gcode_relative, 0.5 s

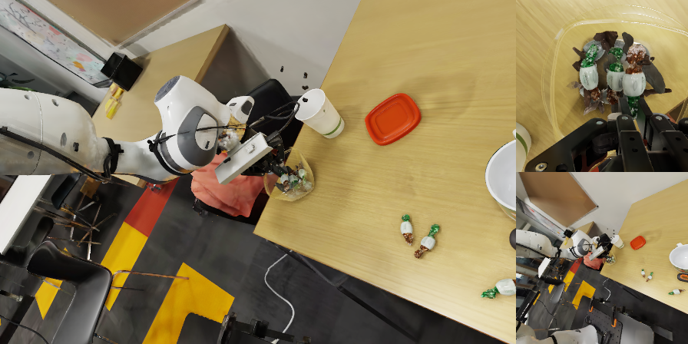R 568 60 55, -1 0 -100, -54 84 0, 12. Camera 229 -514 604, 37 71 -60, 26 -70 -67

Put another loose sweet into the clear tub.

G91 G1 X-0.2 Y-0.1 Z4.3 A0.0 B0.0 C-0.5 S26.9
